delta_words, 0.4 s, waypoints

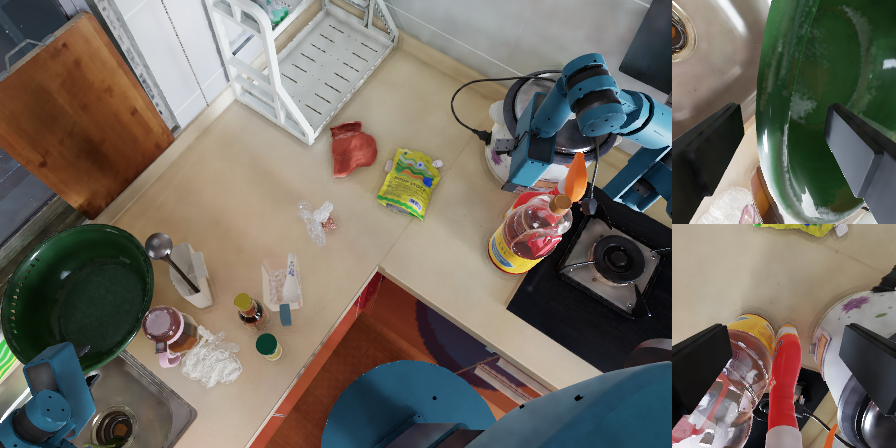R 352 845 466, 0 100 1, 27 -1 96, 72. L -485 966 102, -14 87 47, -26 -49 83, 54. Camera 1074, 0 92 38, 100 0 0

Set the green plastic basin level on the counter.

R right 2 down 2 tipaway 0 L tipaway 0 close 42
